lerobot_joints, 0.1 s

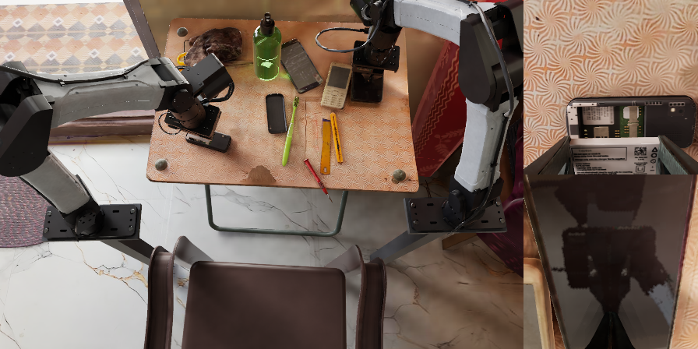R joints 25 118 84 -57 0 36, 343 -241 27, -1 0 -100, -19 -98 0, 0. L joints -54 95 60 -47 -8 -33, 205 160 57, 20 -4 -98, -34 -94 -3, 53. Camera -219 15 886, 34 1 -94, -2 -100 -2
{"right_j1.pos": 24.8, "right_j2.pos": 118.0, "right_j3.pos": 84.2, "right_j4.pos": -56.8, "right_j5.pos": -0.3, "right_j6.pos": 35.7, "right_grip.pos": 0, "left_j1.pos": -54.0, "left_j2.pos": 95.3, "left_j3.pos": 60.4, "left_j4.pos": -46.5, "left_j5.pos": -7.9, "left_j6.pos": -33.2, "left_grip.pos": 54}

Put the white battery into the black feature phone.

{"right_j1.pos": 24.9, "right_j2.pos": 118.0, "right_j3.pos": 84.2, "right_j4.pos": -56.8, "right_j5.pos": -0.3, "right_j6.pos": 35.6, "right_grip.pos": 0, "left_j1.pos": -53.4, "left_j2.pos": 94.9, "left_j3.pos": 59.0, "left_j4.pos": -44.3, "left_j5.pos": -9.7, "left_j6.pos": -33.3, "left_grip.pos": 48}
